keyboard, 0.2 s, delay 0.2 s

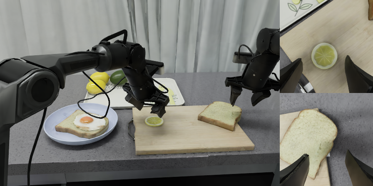R 310 334 648, -3 94 34, 99 7 -8, 55. L 33 353 631, 27 88 38, 80 2 -61, 69. Camera 426, 0 43 90, 100 0 0

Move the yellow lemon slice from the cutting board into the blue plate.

R> x1 L> d1 f5 w2
